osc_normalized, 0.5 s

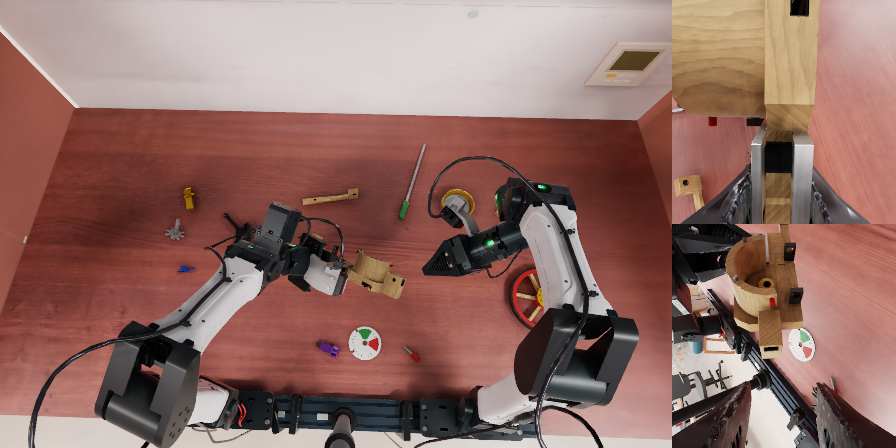R 264 -157 192, -20 72 -67, 27 -62 -74, 38. L 285 31 117, 14 -70 -70, -84 30 -46, 24. Camera 47 17 934, 38 2 -93, 4 -100 -1

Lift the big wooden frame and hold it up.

[-0.028, 0.115, 0.007, 0.068, 0.026, 0.032, 0.20, 0.003, 0.000, 0.005, -0.007, -0.002, 0.006, 1.00]
